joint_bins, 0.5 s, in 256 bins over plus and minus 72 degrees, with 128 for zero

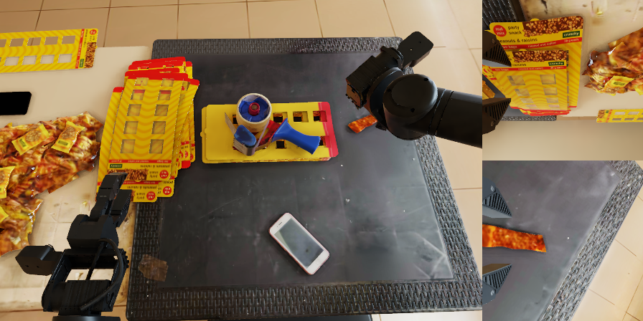R joints -89 -21 109 -73 -162 -27 -77, 594 -181 65, 22 -34 -91, -83 -55 0, 60. L joints 57 48 33 -141 141 -20 26, 407 415 120, 85 -5 -53, 53 -3 85, 41. Camera 190 172 749, 39 -2 -92, -4 -100 0

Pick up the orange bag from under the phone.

130 129 128 132 128 130 130 140 128 128 128 128 128 128 128 100
